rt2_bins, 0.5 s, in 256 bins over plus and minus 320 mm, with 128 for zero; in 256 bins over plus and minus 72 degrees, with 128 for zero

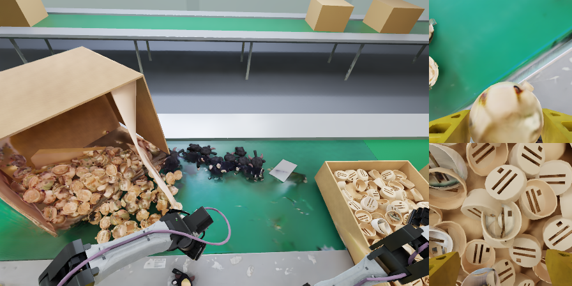R 176 -753 214, 10 -27 -96, -70 -70 13, 70. L 190 54 109, 16 -11 -98, -57 -82 0, 51. Camera -66 2 907, 69 -5 -72, -4 -100 3

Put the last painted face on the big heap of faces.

0 128 128 128 128 128 128 67 135 178 129 120 131 184 196
